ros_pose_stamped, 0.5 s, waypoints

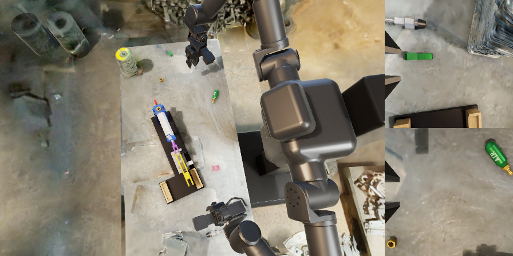R 277 -497 141, 16 12 -98, 89 41 20, 25. L 289 260 139, 27 4 -96, 20 -98 2, 28. Camera 364 209 1220, -4 -31 -95, -99 12 0
right_pose: {position: {x: 0.2773, y: -0.4970, z: 0.1406}, orientation: {x: 0.533, y: 0.840, z: 0.093, w: 0.038}}
right_gripper: {position: 0.0250}
left_pose: {position: {x: 0.2887, y: 0.2596, z: 0.1392}, orientation: {x: -0.985, y: -0.103, z: -0.140, w: 0.005}}
left_gripper: {position: 0.0281}

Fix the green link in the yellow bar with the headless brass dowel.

right_pose: {position: {x: 0.2826, y: -0.6499, z: 0.0864}, orientation: {x: 0.655, y: 0.756, z: -0.001, w: 0.000}}
right_gripper: {position: 0.0249}
left_pose: {position: {x: 0.2876, y: 0.2739, z: 0.1098}, orientation: {x: -0.983, y: -0.129, z: -0.131, w: 0.016}}
left_gripper: {position: 0.0280}
